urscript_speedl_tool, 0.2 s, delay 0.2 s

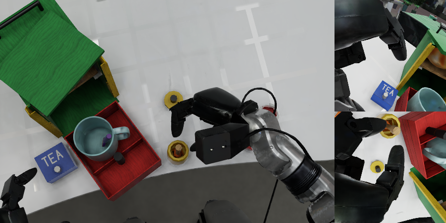R 35 833 148, -48 71 -52, -73 1 69, 30, tips -9 68 129, -6 106 128, -47 46 60. L -199 770 37, 39 74 56, 49 35 -80, 88, tips -6 -31 128, -7 -136 135, -43 -44 60. Camera 951, 0 97 24, 100 0 0

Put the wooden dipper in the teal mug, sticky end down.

speedl(in_tool([0.000, 0.001, 0.038, -0.03, 0.02, 0.00]), a=5) # right
rq_move(159) # right
set_thumb([0.000, 0.000, 0.000]) # right
set_index([0.000, 0.000, 0.000]) # right
set_middle([0.000, 0.000, 0.000]) # right
speedl(in_tool([0.000, 0.000, 0.000, 0.00, 0.00, 0.00]), a=5) # left
rq_move(0) # left
set_thumb([0.000, 0.000, 0.000]) # left
set_index([0.000, 0.000, 0.000]) # left
set_middle([0.000, 0.000, 0.000]) # left
